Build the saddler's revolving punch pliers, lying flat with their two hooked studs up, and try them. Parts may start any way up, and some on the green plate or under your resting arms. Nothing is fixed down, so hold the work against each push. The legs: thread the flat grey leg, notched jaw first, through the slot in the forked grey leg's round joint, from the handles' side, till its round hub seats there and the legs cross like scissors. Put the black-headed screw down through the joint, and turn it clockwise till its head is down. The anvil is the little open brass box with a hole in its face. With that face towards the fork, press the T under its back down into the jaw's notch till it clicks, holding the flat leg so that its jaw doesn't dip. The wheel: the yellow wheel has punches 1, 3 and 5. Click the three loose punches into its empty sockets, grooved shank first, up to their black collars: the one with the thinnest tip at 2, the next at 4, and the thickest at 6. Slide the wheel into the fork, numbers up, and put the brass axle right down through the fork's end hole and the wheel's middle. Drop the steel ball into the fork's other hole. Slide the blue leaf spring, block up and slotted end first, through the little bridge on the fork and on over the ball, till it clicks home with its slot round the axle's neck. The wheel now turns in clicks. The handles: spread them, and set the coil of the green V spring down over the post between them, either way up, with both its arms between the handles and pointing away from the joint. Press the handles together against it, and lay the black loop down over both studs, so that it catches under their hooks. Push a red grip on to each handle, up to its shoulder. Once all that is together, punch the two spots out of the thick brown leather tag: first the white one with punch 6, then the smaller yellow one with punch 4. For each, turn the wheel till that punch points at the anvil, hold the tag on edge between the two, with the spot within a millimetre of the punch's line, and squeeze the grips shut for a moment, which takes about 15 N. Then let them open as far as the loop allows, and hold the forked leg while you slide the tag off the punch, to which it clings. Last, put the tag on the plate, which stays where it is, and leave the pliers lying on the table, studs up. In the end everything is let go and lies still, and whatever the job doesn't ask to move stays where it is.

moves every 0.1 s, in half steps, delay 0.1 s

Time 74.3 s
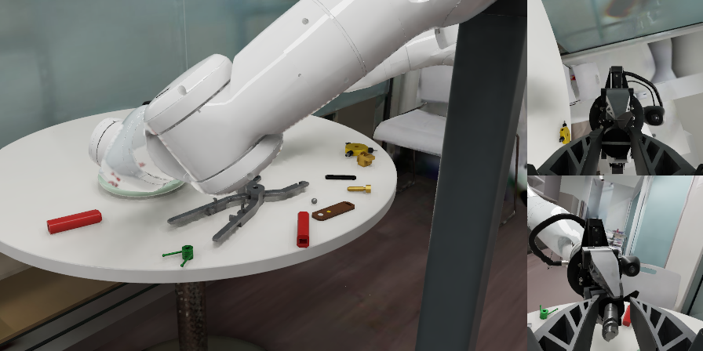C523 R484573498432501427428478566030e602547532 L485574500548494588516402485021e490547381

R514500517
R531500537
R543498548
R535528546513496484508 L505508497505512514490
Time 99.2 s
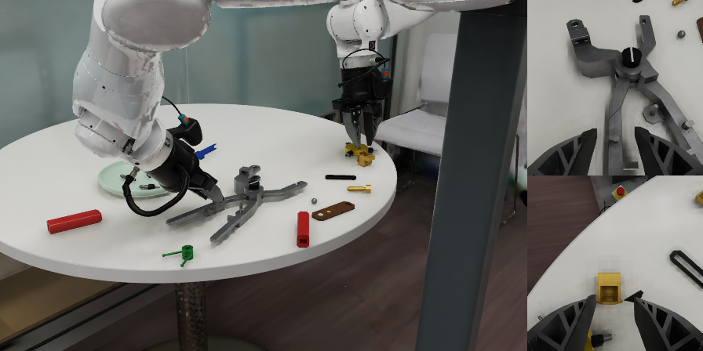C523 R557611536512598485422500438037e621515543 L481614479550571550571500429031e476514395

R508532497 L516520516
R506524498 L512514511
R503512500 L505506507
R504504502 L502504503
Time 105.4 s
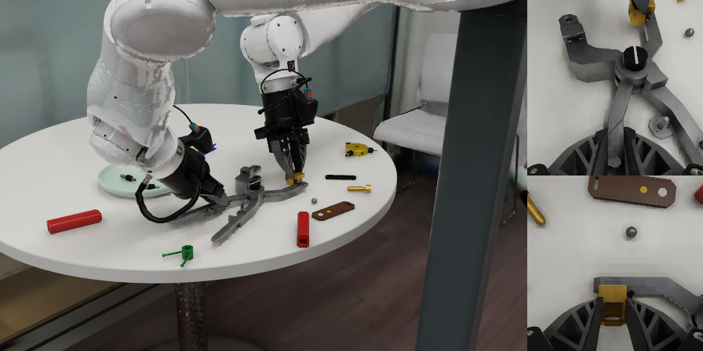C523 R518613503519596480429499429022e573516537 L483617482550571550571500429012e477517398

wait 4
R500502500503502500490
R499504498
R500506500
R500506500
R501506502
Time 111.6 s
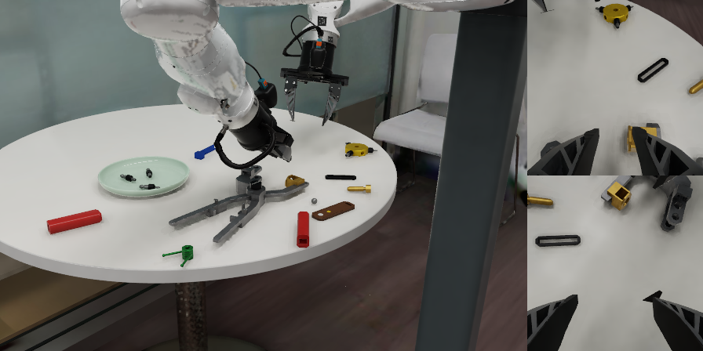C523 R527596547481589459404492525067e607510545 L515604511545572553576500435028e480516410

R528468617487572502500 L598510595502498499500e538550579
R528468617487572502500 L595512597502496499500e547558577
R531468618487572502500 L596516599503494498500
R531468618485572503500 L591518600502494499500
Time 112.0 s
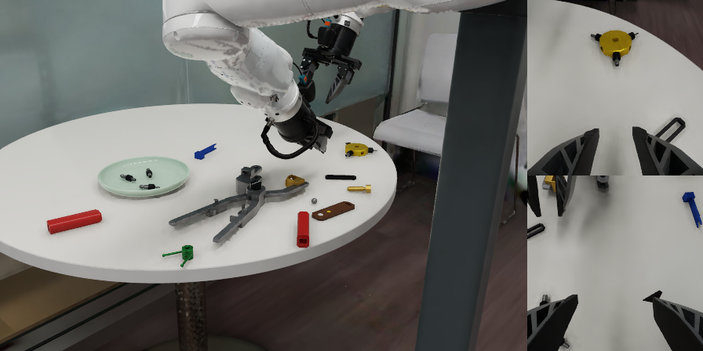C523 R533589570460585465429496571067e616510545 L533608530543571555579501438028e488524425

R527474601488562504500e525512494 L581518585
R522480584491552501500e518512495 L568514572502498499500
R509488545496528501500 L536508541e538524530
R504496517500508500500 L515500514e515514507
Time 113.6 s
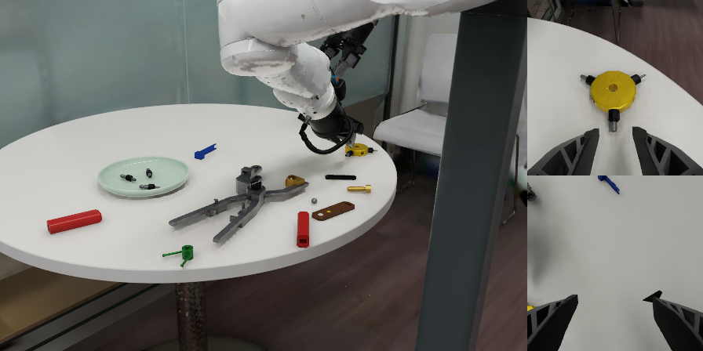C523 R537585586448582476458500591067e620511544 L545612545542571557580501440028e502532439

L524536524
L525530522
L519522516
L514516510
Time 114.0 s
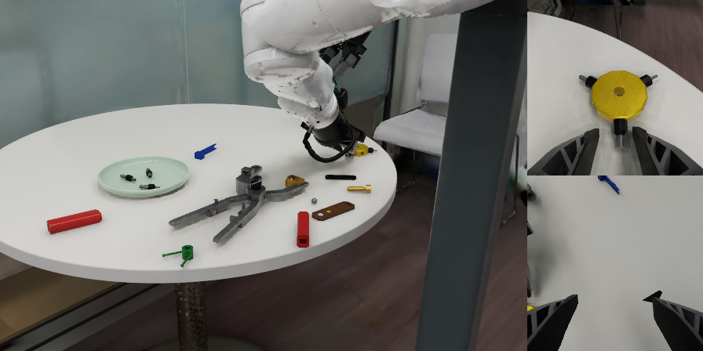C523 R537585586448582476458500591067e620511544 L549618549542571557580500440028e508535443

L509508506
L506502501
L506500498500500500472
L504500499500500500472
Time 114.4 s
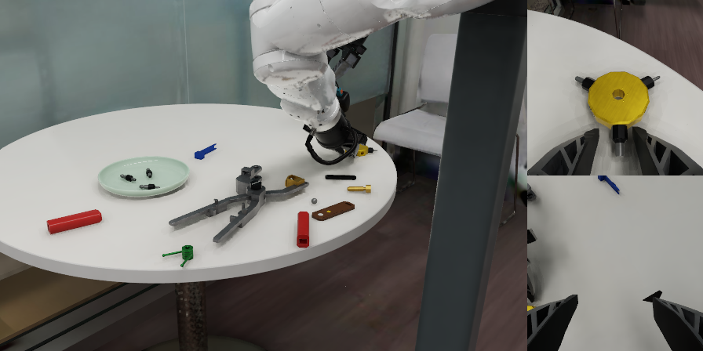C523 R537585586448582476458500591067e620511544 L550619550542571557580500440016e510536444

L502500499500500500485
L502500499500500500488
L502500499500500500488
L502500499500500500488
L502488499
L502476499
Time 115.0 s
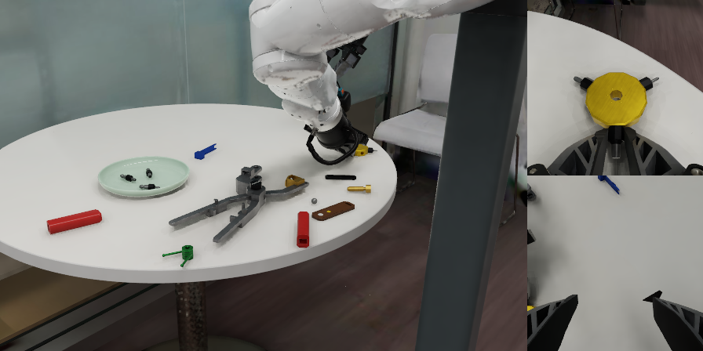C523 R537585586448582476458500591067e621511544 L550619549541571556580501440013e508536442

R494498467484508501500 L491468480499490484490
R489498435470516502500 L480468458497482468490
R483500402457522501500 L461468430495472455490e428542394
R479498383448526499500 L459464417496466445490e433552366
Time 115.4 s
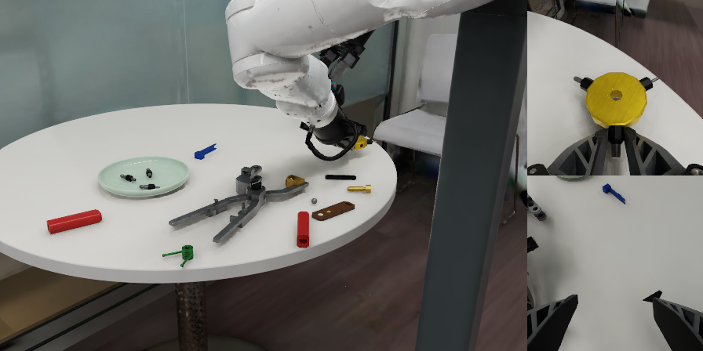C523 R534584575444576467469518594067e624511543 L547612542548564560585484450013e500538432

R481498374447526501500 L455460412496462442490
R480498373445526502500 L453460411496462442490
R481500374445526502500 L455458412496464442490
R482500373445526502500 L454460410494464443490
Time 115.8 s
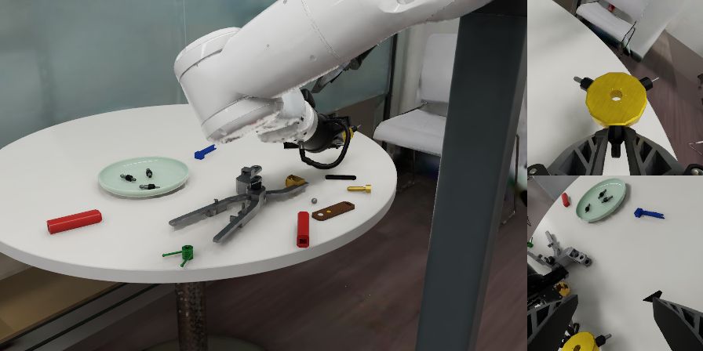C523 R529583551434558453488553584067e632512540 L539604524554544572580446473013e492546405

R484502372446526499500 L454460410496464445490
R483502371444526497500 L456460409496464445490e518520365
R483500371444528500500 L456462409494464443490e528512368
R484502372445528502500 L457460410496464442490
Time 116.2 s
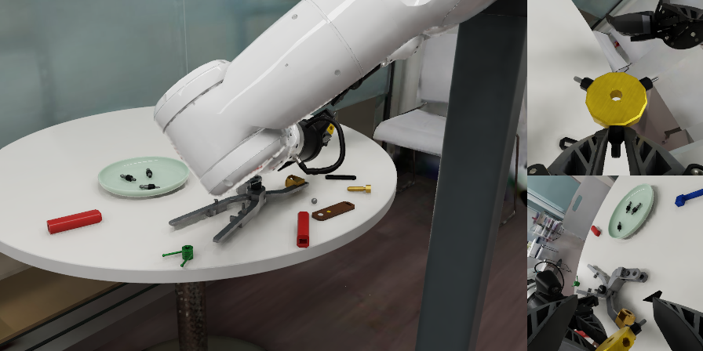C523 R524582527422538450503582557067e636513538 L530595507548526584556417494013e493548380

R486502371444526500500 L455460412497464443490
R484500369444526500500 L457460410494464443490
R483500371444526500500 L457460410494464443490
R484502369443526498500e483552497 L459460409496466445490
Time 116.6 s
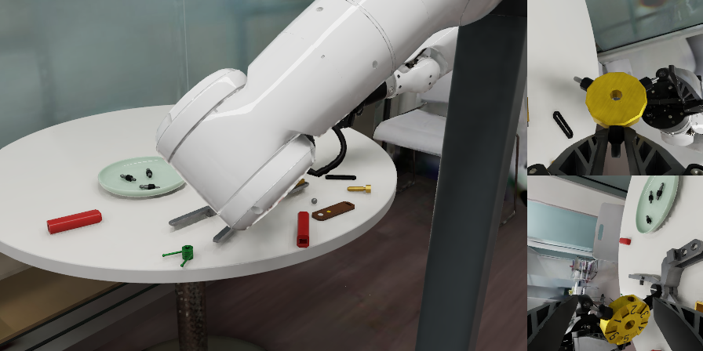C523 R519581504412518457510597520067e636517537 L521587489532511594517402506013e498544359

R487500387450522498500e484558494 L465468422494470453490
R488498406458520500500 L470474436495476462490e524456437
R494498446477510502500 L485484464500488478490e518478466
R501498477491502501500 L495494486500496493490
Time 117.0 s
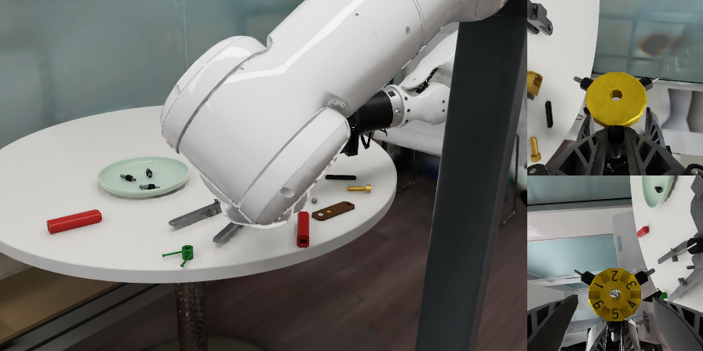C523 R517582485407508465511599491067e633525537 L515582477518507598489401509013e501536347

L502496499
L501496502
L501496502
L501496502
L501496502
L501496502
L501496502
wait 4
R487502495502500499500
R476504490
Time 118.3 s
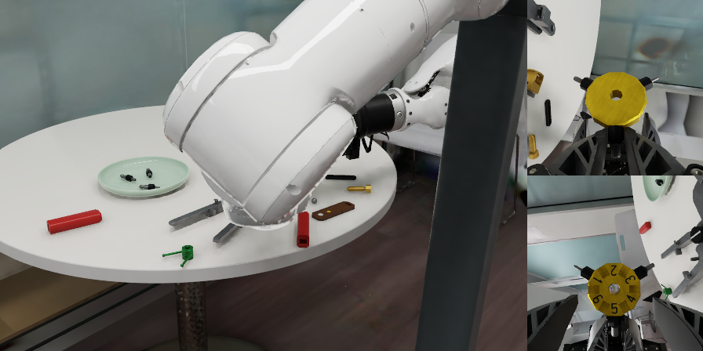C523 R516582485406508466512599491067e631527537 L515581477518507598488401509013e502536346

R470500489503498500500
R481500497
R484500499
R484504499
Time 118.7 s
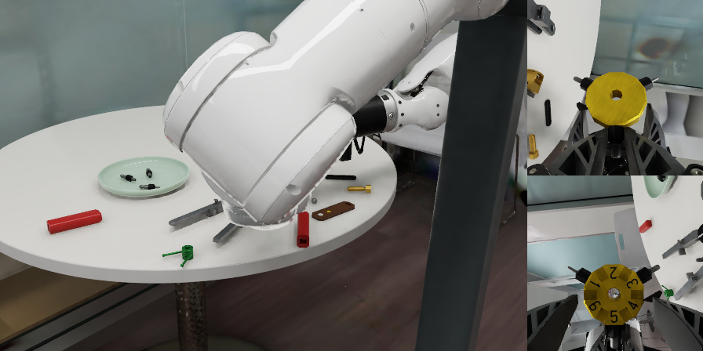C523 R512582483407508465512599492067e628530537 L515581477518507598488401509013e502536346

R482502498
R484502499
R484502499
R484502499
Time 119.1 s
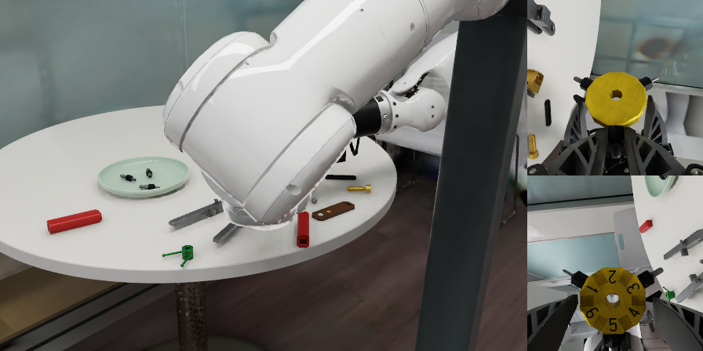C523 R510583482407508465512599492067e627531537 L515581477518507598488401509013e502536346

R488500501
R494500502
R497502502503500500460
R498502504502500499460
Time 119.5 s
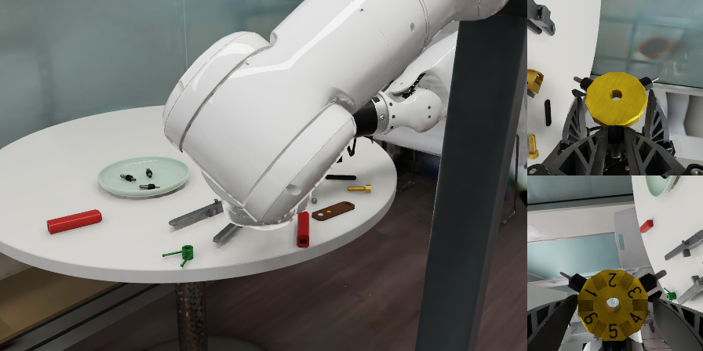C523 R508583482407508465511599492054e626532537 L515581477518507598488401509013e502536346

R498500504500500500460
R498500501500500500460
R500500503500500500460
R500500503500500500460
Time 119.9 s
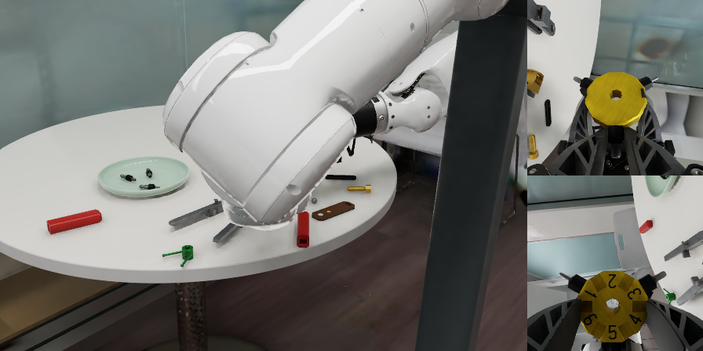C523 R508583482407508465512599492052e626532537 L515581477518507598488401509013e502536346

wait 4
L500500500500500500514
L500500500500500500509
L499500488500500500507
L496500476
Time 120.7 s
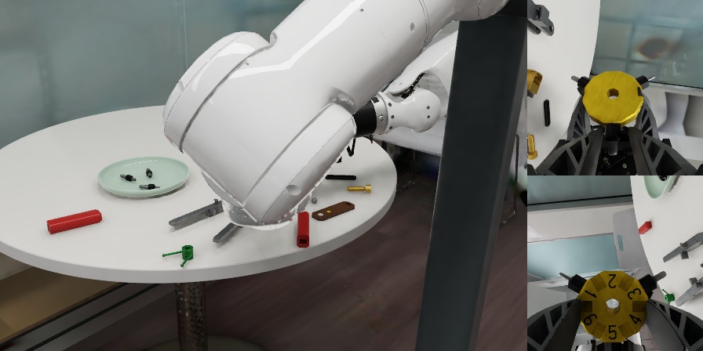C523 R508583483407508465512599492052e626532537 L515581476518506598488401508022e502534345

L491502452
L489502435
L478512462490500521500
L473520497485502542500
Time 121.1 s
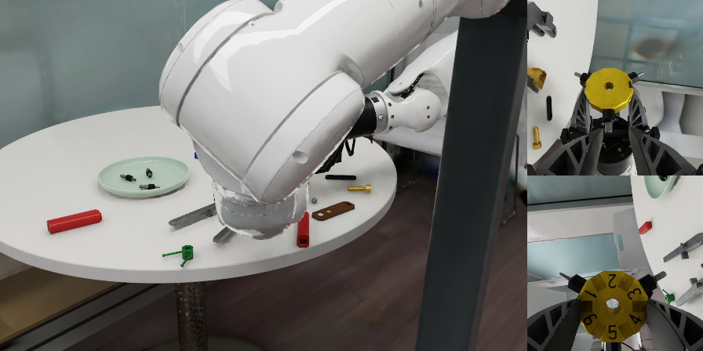C523 R508583483407508465512599492052e626532537 L513582467518509598493401511022e502529342

L462514519485506559500
L453516523482508569500
L448514524482512571500
L449514525482516571500
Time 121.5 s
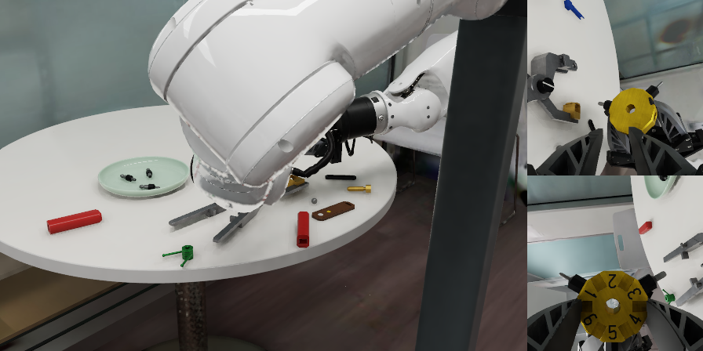C523 R508583482407508465512599492052e626532537 L505586471515530594540411522022e500527343

L449514528482520571500
L452512529480522570500
L449514528479524568500e485524530
L449514528478528566500e484528536
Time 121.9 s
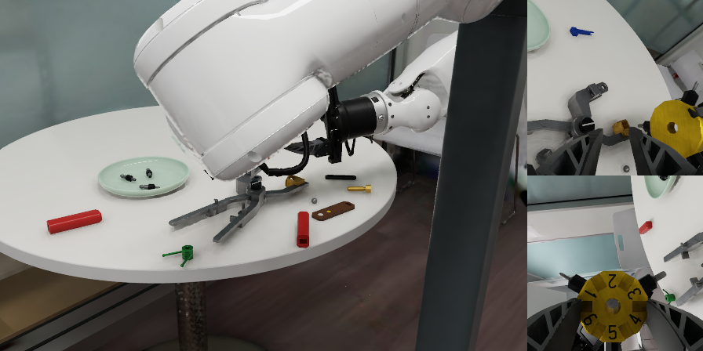C523 R508583482407508465512599492052e626532537 L496590476510551586581446522022e496528348

L446512531477530562500
L446512531476532560500
L447514529475536559500
L450514530474540557500
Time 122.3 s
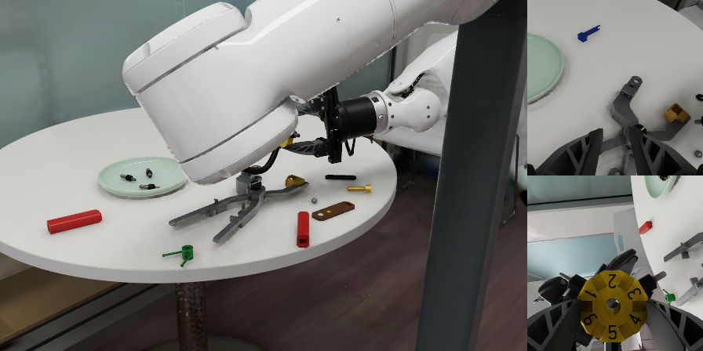C523 R508583482407508465512599492052e626532537 L485594481503569573599491505022e491531358

L450514530473544556500
L450516530471544552500
L449516528469546551500
L450516530470550548500
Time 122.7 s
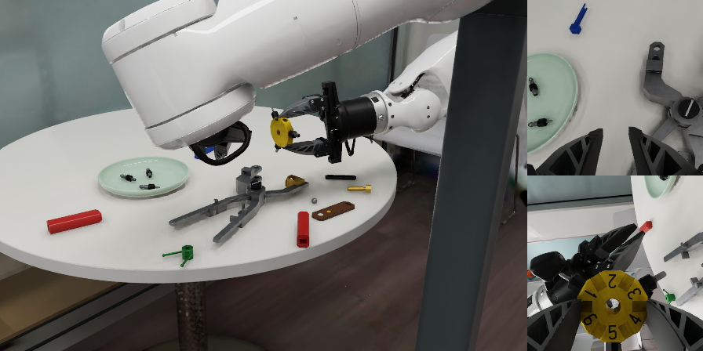C523 R508583482407508465512599492052e626532537 L476597486496582557592526470022e483528372

L449516528466552546500
L448516527464552542500
L449514528464554540500
L446516528462556536500e494462599
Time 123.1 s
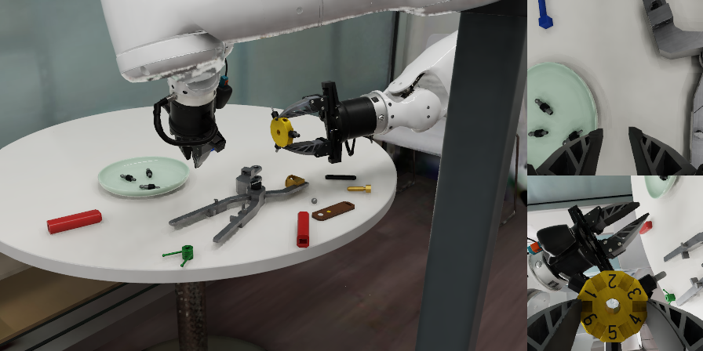C523 R508583482407508465512599492052e626532537 L466601491488592538562537431022e478519391

L446516528460556533500e504470604
L449516528460556530500
L449514528461558527500
L449514528458558524500
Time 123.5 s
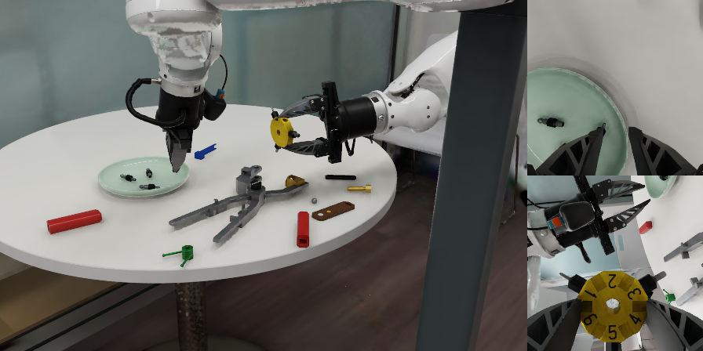C523 R508583482407508465512599492052e626532537 L456605496481597517519521404022e480514411

L454512525462548519500
L463508524469540515500
L478504513484520509500
L492502506495504503500
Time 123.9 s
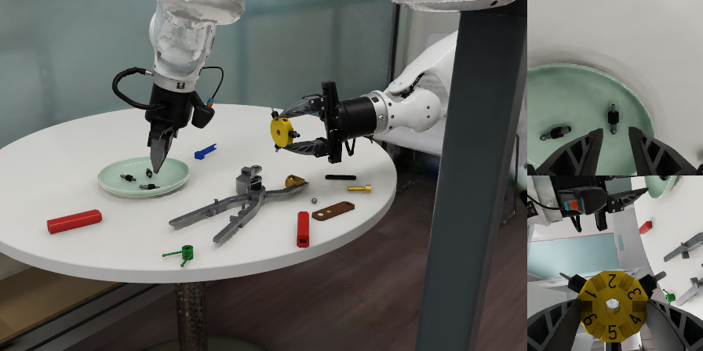C523 R508583482407508465512599492052e626532537 L450606500474597503490501401022e485513426

L496504498
L496502498
hold
hold
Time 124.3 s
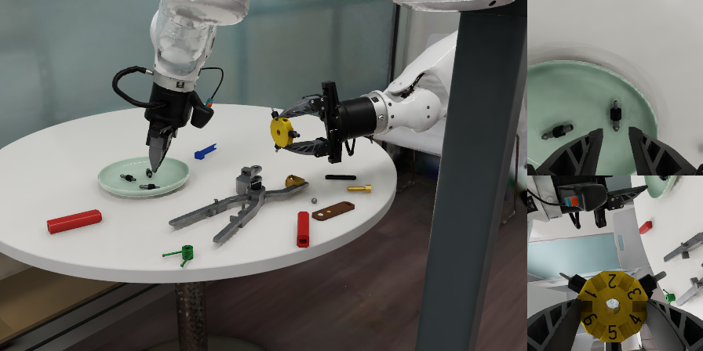C523 R508583482407508465512599492052e626532537 L449606500474596503490500400022e487514428

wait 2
L493524500
L488546501
L490550500
L491540501
L491528501
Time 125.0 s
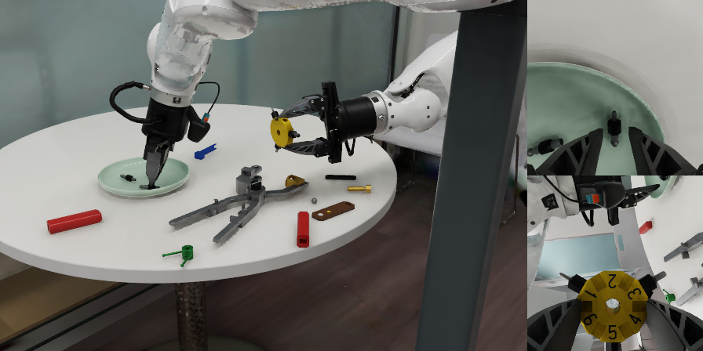C523 R508583482407508465512599492052e626532537 L447615500474597503490500400022e489518431

L494522499
L497510500
hold
L498500501501500502478
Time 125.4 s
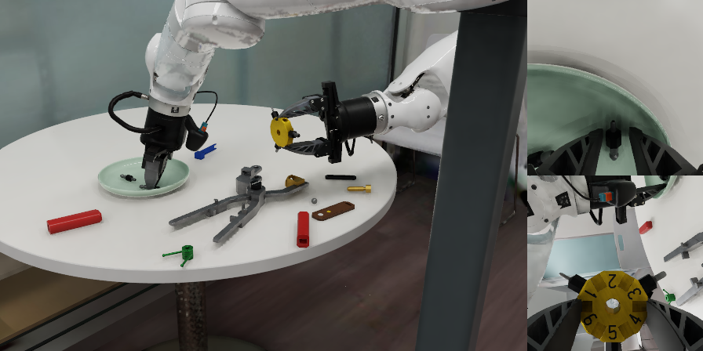C523 R508583482407508465512599492052e626532537 L446618500474597502490500400022e490521432

L498500501501500502478
L498500501500500500490
L498500501500500500490
L500500500500500500490
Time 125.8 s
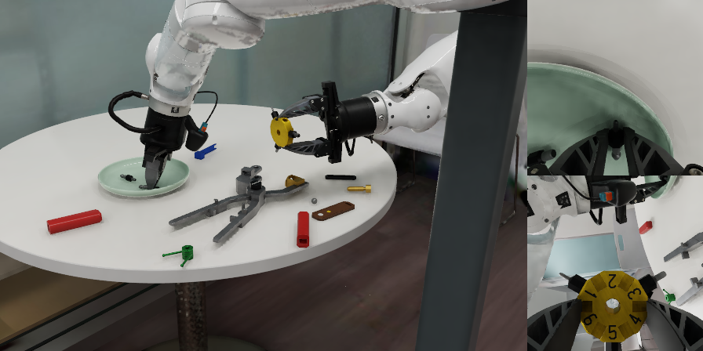C523 R508583482407508465512599492052e626532537 L446618500474596503490500400011e490521432

L501488502
L500476500
R493504505510496500490 L506472501505482489490
R489508508517492500490 L513478501510464479490
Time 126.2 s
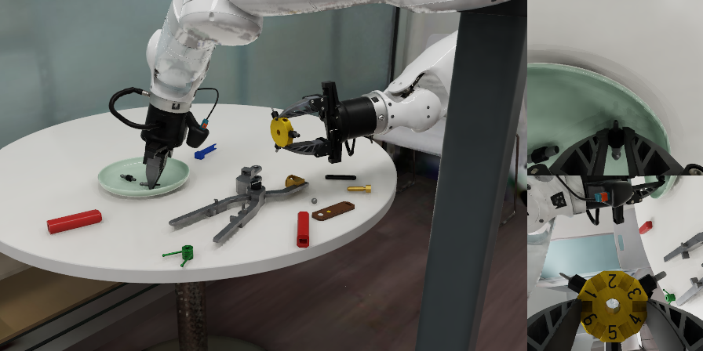C523 R508583482407509464512599495052e625532538 L448615500477597502494501400011e490520431

R481512515526490502490 L518478502514448471490
R479516519530488501490 L523478498514440464490
R478516520533488502490 L524476500517436461490
R476514522533488502490 L523476501517436461490
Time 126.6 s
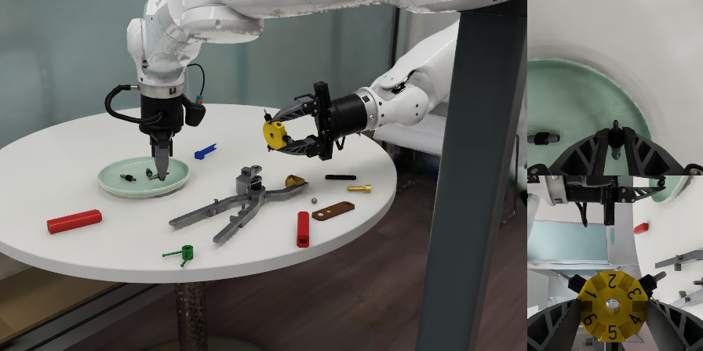C523 R504585485410516459510598516052e623531539 L453610500499600507536507407011e488520429

R478514520532488500490 L525476497514438461490
R477514523532488500490 L523476498515436463490
R478516520533486502490 L524476500517436461490
R476516522533488502490 L525476497516438460490
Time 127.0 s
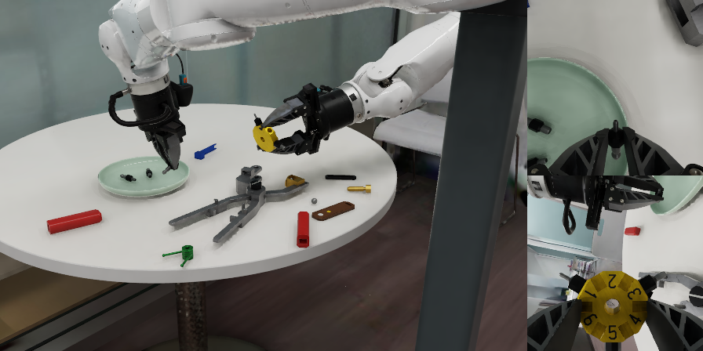C523 R500588487415525454506592538052e619529540 L459605500520595522575500434011e485523421

R477516523533488502490 L525476497514438461490
R479516522532488500490 L523476498515438463490e488546416
R479518522532488500490 L525474497517438461490e498558409
R478516520532488500490 L525474497519436460490
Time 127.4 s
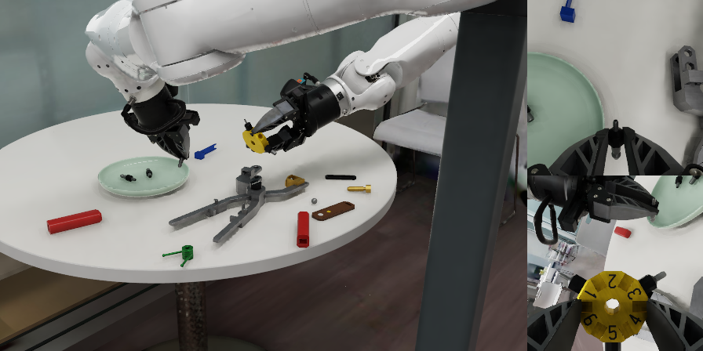C523 R496591491419535453501581559052e615529541 L464601501531584544594480473011e483531405

R478516520533488502490e483504500 L524474496517438461490
R478516520533488502490e483506500 L525474497515438463490
R477516523532488500490 L526472499515438463490
R477516523532488500490 L530472498517438461490
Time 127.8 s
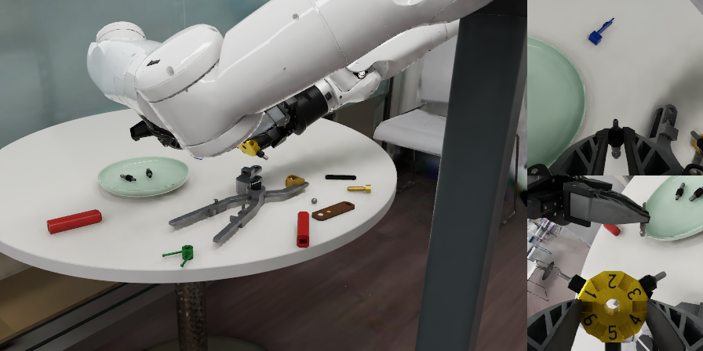C523 R492594494424545454494565576052e611529541 L469596501526571566589456513012e490546390

R477514523533488502490 L530472498517438459490e582586450
R480516521532488500490 L532472500517438459490
R482514520527490501490 L526476499515446465490
R484512519523492501490 L528478502514456471490e566542476
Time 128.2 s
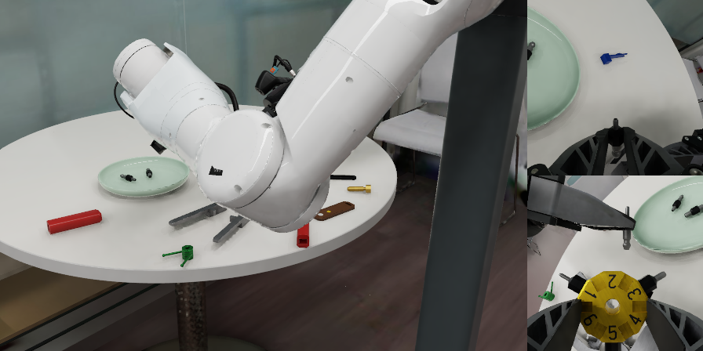C523 R487597497427555459485546588052e606528542 L474591501508557582558430542012e506562382

R491510511513496498490 L515484504509478484490e522510480
R496504508 L508498497
R499502506
R502504506
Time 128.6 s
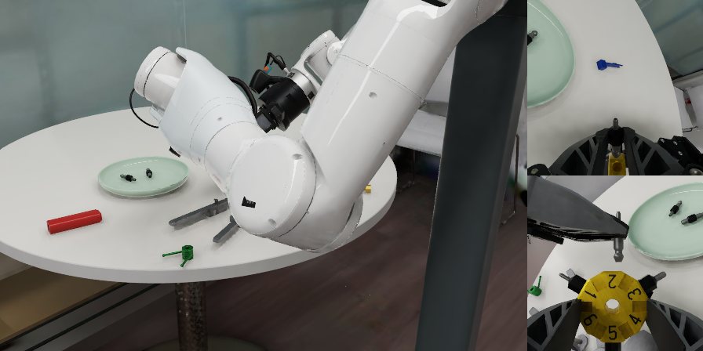C523 R486597498428557460483542589052e604527542 L476589501506554584552427544012e511565380

R502504506
R501504504
R501502504
R501502504
R501502504
R501504504
R501504504
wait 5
L502498499500500503490
L504498499501502504490
L507500500e478482479
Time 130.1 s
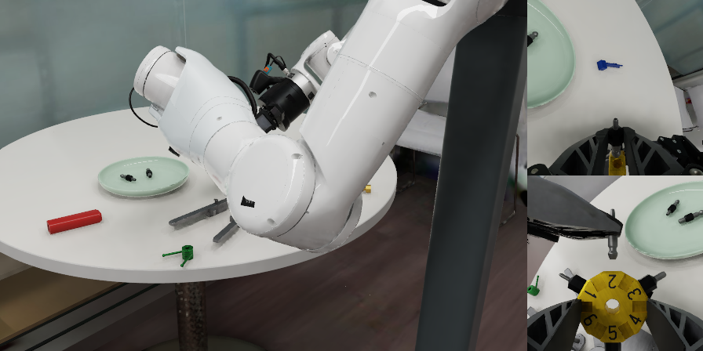C523 R487598499428557460484542589052e604527542 L476589501506554584554427543012e510564379

L508506497e474478477
L508508494
L510508498
L510504500
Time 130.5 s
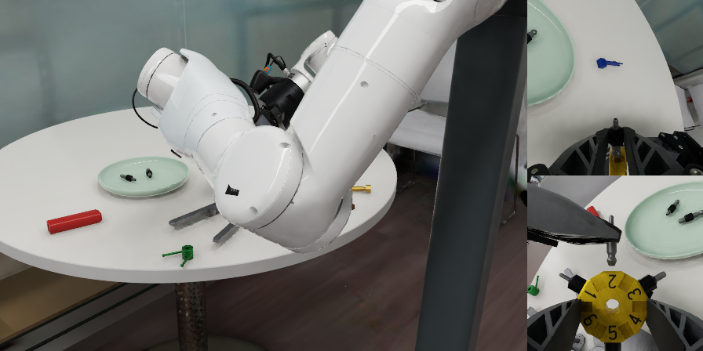C523 R487598499428557460484542589052e604527542 L477590501506554584554428543012e507562376

L510508498e487486485
L513508498e485484481
L509508496
L510506498
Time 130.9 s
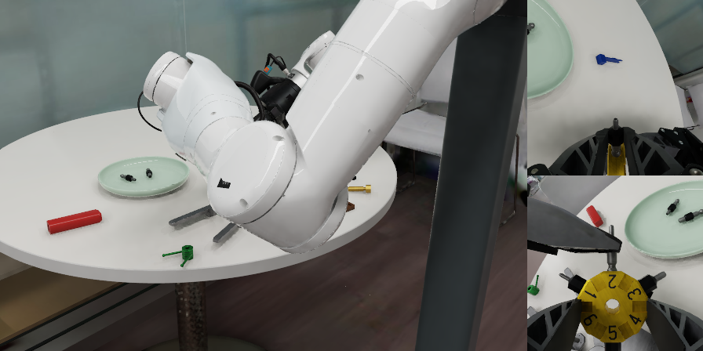C523 R487598498428557460484542589052e604528542 L479591500506554584554428543012e506560374

L513508498
L514508500
L512506499e494492492
L509504499e491492491
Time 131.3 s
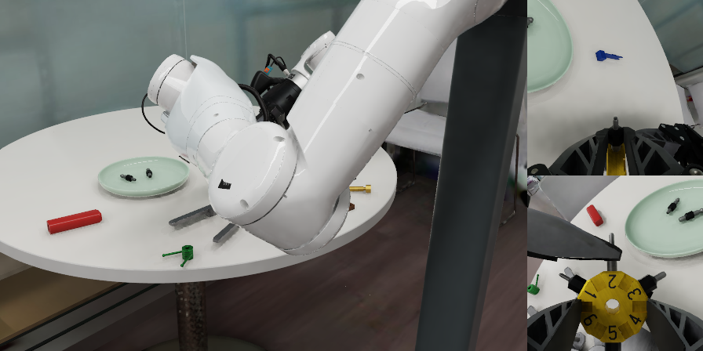C523 R487598499428557460484542589052e604528542 L480592500506554584554428543012e506560373

L509506499
L512506499
L513506498
L515508497
